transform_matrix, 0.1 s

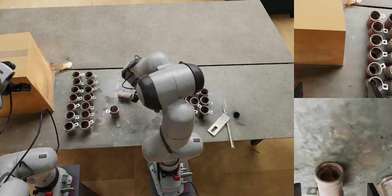R 447 -168 88, 15 40 -91, -94 34 0, 88. L 346 370 383, 46 1 -89, 3 -100 1, 88. Camera -279 -165 1193, 53 -6 -84, -12 -99 0
right matrix: -0.310 -0.939 0.148 0.447 -0.851 0.343 0.398 -0.168 -0.425 -0.002 -0.905 0.088; gripper: 0.088
left matrix: 0.886 0.028 0.463 0.346 0.028 -1.000 0.008 0.370 0.463 0.006 -0.886 0.383; gripper: 0.088

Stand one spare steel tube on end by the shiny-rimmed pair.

right matrix: -0.327 -0.932 0.155 0.463 -0.844 0.362 0.395 -0.151 -0.425 -0.002 -0.905 0.086
